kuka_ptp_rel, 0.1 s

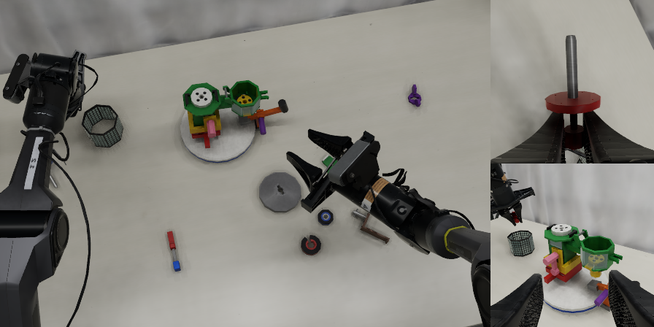R joints 2 98 -30 -42 -58 19, 375 -140 185, 75 64 -16, 65 -76 0, 47. L joints -7 146 -134 14 65 -77, 580 274 83, 35 16 -92, 87 -42 25, 14. Camera -6 9 986, 42 -5 -91, -13 -99 0

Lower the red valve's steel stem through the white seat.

R: GRIP(47.4)
L: PTP_REL {A1 -1.38, A2 -0.34, A3 0.55, A4 2.53, A5 0.19, A6 4.86}
L: GRIP(0.0)
